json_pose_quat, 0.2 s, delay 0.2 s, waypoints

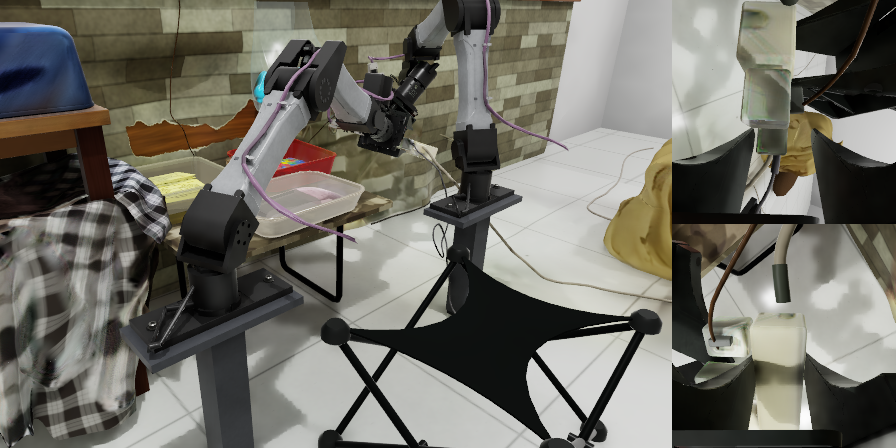R 298 -373 350, 21 66 -72, 82 -52 -24, 42. L 237 -351 359, 43 -83 -35, 0 -39 92, 53. Camera -537 582 655, 67 -62 -40, -67 -74 1
{"right": {"position": [0.298, -0.373, 0.350], "rotation": [0.271, -0.834, -0.408, -0.256], "gripper": 0.042}, "left": {"position": [0.237, -0.351, 0.359], "rotation": [0.538, 0.813, 0.122, 0.186], "gripper": 0.053}}

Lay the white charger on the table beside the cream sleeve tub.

{"right": {"position": [0.299, -0.373, 0.350], "rotation": [0.271, -0.833, -0.409, -0.255], "gripper": 0.000}, "left": {"position": [0.238, -0.348, 0.351], "rotation": [0.528, 0.820, 0.120, 0.186], "gripper": 0.000}}
